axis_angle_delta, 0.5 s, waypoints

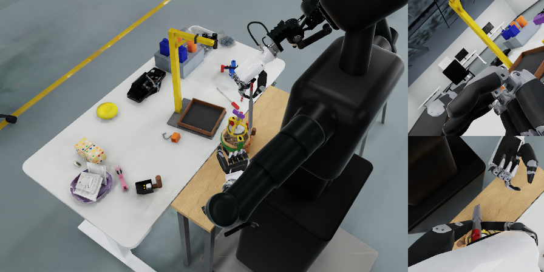R 258 32 311, -41 33 -85, 64 77 -1, 9, tips -15 129 189, -17 167 199, -26 128 150, -48 134 143, -69 139 137. L 261 187 182, 97 -22 7, -11 -70 -70, 25, tips 57 132 191, 60 181 201, 60 135 146, 80 139 136, 101 145 128. Camera -145 775 1143, 40 -48 -78, -77 -64 0

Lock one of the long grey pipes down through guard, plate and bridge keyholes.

right position: -1.0 0.1 -2.7; rotation: -0.11 -0.35 0.93 33.1; gripper: 0.0; thumb: 0.0 0.0 0.0; index: 0.0 0.0 0.0
left position: 0.0 0.0 0.0; gripper: 3.0; thumb: 0.0 0.0 0.0; index: 0.0 0.0 0.0
